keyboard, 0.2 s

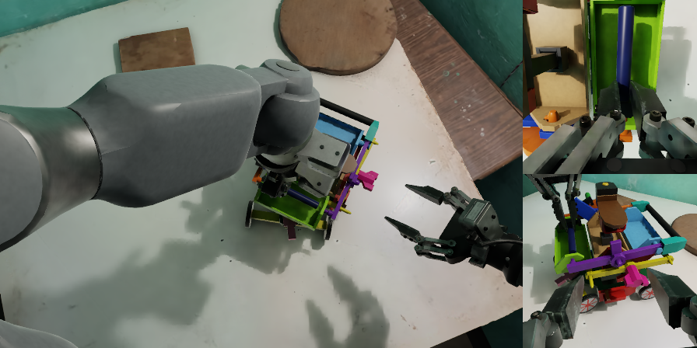R 216 717 205, -70 45 55, 58 -10 81, 60. L 40 772 247, 9 100 0, -45 4 -89, 12. Camera 922, 0 94 33, 100 0 0

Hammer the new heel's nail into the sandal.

L> d1 f4 w1 i1 x12
